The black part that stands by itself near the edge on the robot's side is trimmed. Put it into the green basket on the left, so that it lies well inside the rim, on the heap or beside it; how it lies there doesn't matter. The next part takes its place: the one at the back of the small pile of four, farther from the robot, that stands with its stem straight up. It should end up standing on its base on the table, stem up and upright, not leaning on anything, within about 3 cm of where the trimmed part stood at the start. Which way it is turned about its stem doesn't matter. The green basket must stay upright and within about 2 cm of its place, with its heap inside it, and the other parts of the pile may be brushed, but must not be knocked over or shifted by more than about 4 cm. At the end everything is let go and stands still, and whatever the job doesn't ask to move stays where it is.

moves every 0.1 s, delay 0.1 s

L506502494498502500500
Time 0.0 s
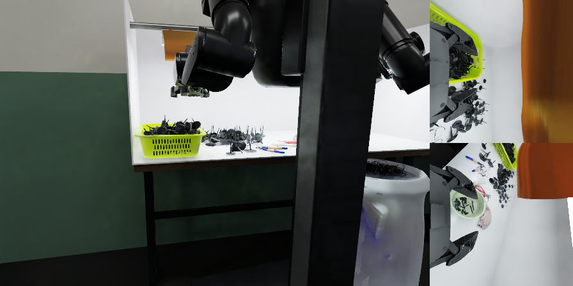C511 R642510566447557563576500565092e643493452 L473511541484527595599501516092e507486395

L511503487497503500500
L518505479495506500489e478474476
L523507474493507500489e471466472
L521507476493507501491
L521507476494507500488
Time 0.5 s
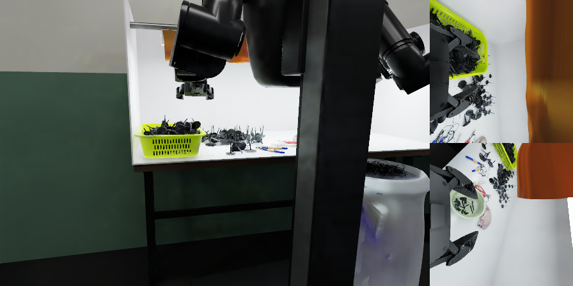C511 R642510566447557563576500565092e643493452 L481513533492534594600502508084e500476388

L522508474494507500491e484468481
L523510473493507501493e482466483
L524512473493508501489
L524512473493507500491
L523513474493507499493
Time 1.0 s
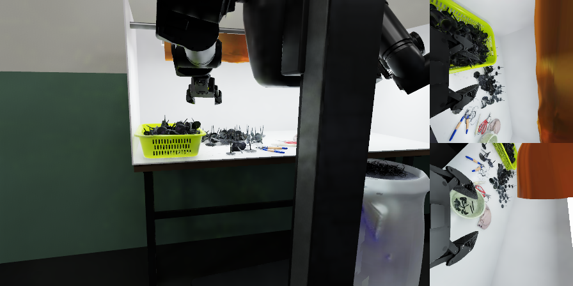C511 R642510566447557563576500565092e643493452 L492518520502544590600503496071e495462380

L524515475494507499490
L523519475494507500492
L523522475493507500494
L514513485496504499500
L511511488497503499493
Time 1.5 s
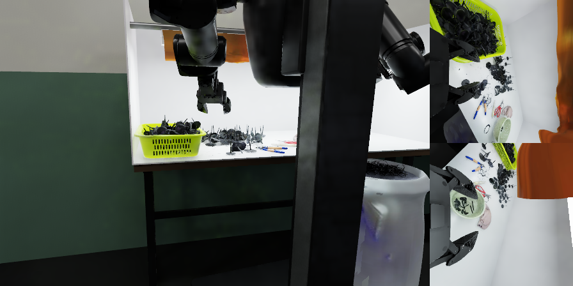C511 R642510566447557563576500565092e643493452 L502525509512553584599502485059e492452377

L511513487497503500493
L512515486496503500495
L510512489497503499500
L508510491498502500500e492497501
L506507493498502500500
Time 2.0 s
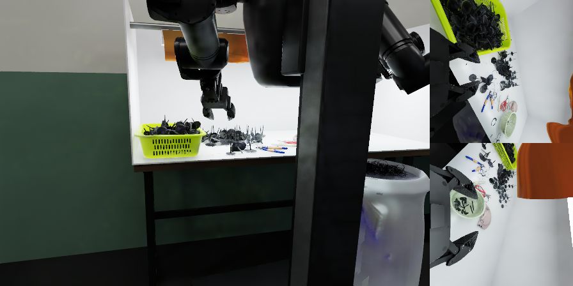C511 R642510566447557563576500565092e643493452 L507531503516556581598501480053e490450376

L506506494
L504505495
L505506494498501500500
L505506494
L505505495499502500500
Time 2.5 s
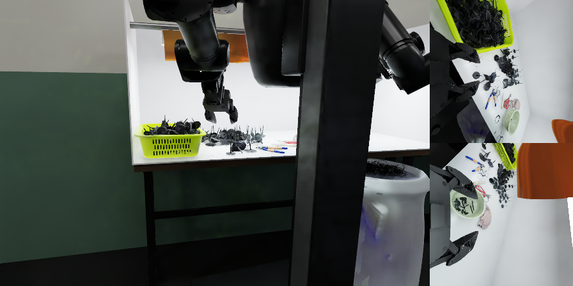C511 R642510566447557563576500565092e643493452 L509533501518558579598500478053e488449376

L503504497
L501503498
hold
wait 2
L503507505500501500492
L506515510500501500492
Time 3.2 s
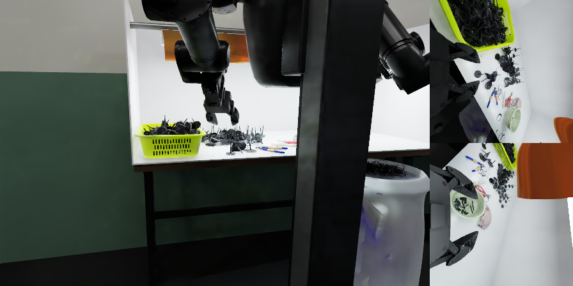C511 R642510566447557563576500565092e643493452 L510535500519559579597500476052e488450377

L509522517500502500483
L511525520500502500487
L509521518501502500491
L508518516501502499492
L506516514500501500494
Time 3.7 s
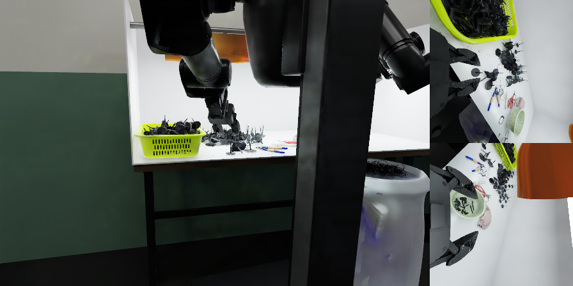C511 R642510566447557563576500565092e643493452 L514546507522559578596500473035e487464382

L505512512
L504509510
L503507507
L502506506
L501505506
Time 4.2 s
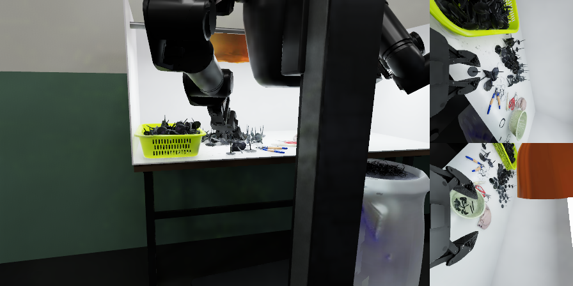C511 R642510566447557563576500565092e643493452 L516551512523559578596500472031e488472386

L501505506
L501505506
L502506506
L501504505
L501501502500500500470
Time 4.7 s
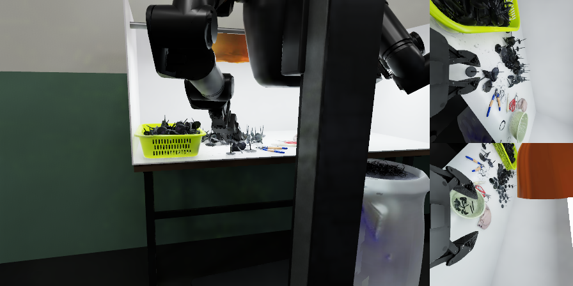C511 R642510566447557563576500565092e643493452 L517554514522559578596500472031e488475388

L500500501500500500470
L500500501500500500478
hold
hold
hold
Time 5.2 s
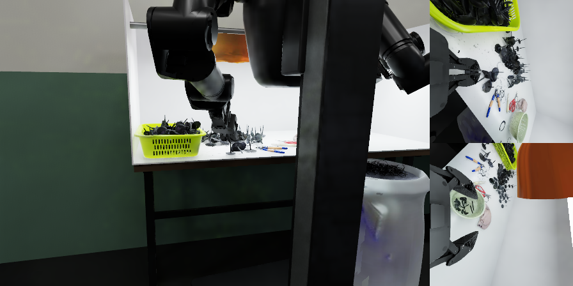C511 R642510566447557563576500565092e643493452 L517554515522559578596500472002e488475388

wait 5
L499490500
L498481500501500499499
L495463500
L492453498502500500499
L488443500504500500499
L485445498
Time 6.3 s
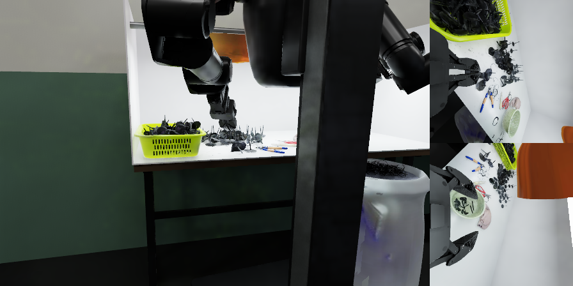C511 R642510566447557563576500565092e643493452 L515538515523557579596499472002e488469385

L471452498502497500499
L459458498503495500499
L453477496502493502499
L456490496502493502499
L459497496501493501499
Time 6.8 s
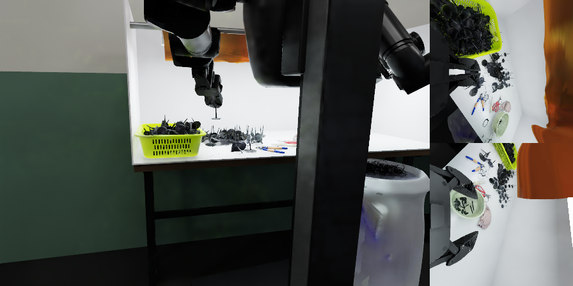C511 R642510566447557563576500565092e643493452 L500519514519553583598499478002e490458379

L472499497500496501499
L472499497500496501499e498495499
L466500497501495501499e498496499
L458502495501494502499
L473502497500496501499
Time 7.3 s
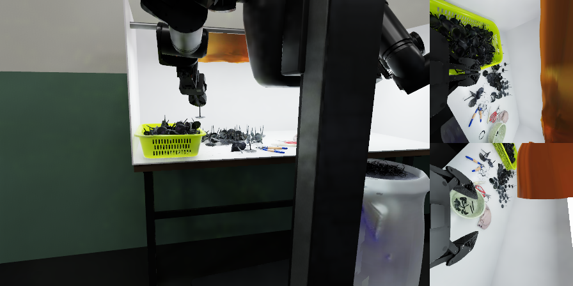C511 R642510566447557563576500565092e643493452 L485518513512552585599499487002e493456378

L472501498500495501499
L467499498501495500499
L460500497501494501499e493499501
L471499498501495502499e491497500
L477503497500497501499
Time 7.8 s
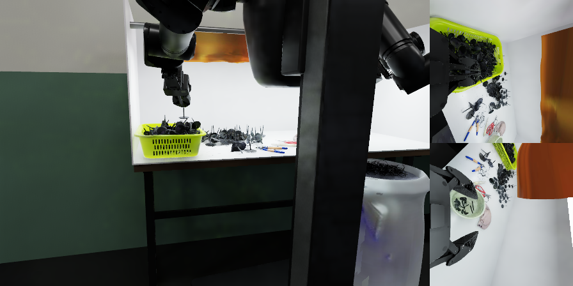C511 R642510566447557563576500565092e643493452 L470518512504551586600499495002e493457378

L479505497500497500499
L477505498500497501499
L482503500501497501499
L485502500
L490501499
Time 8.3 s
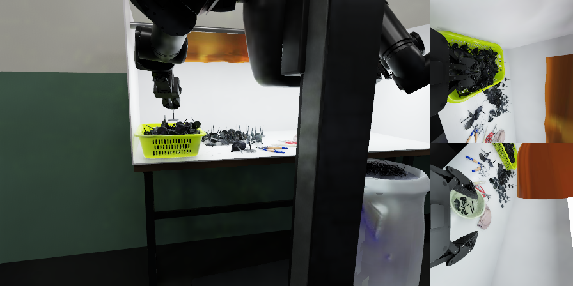C511 R642510566447557563576500565092e643493452 L461521511500550586600500500002e491458379

L494503499
L497505500
L499507501
L500508501
L500508500
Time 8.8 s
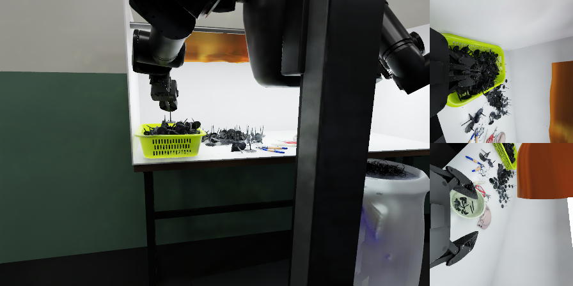C511 R642510566447557563576500565092e643493452 L459523510499550587600500501002e491460379

L500506500
L500503500
hold
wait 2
L500500501500500500523
L500500501500500500523
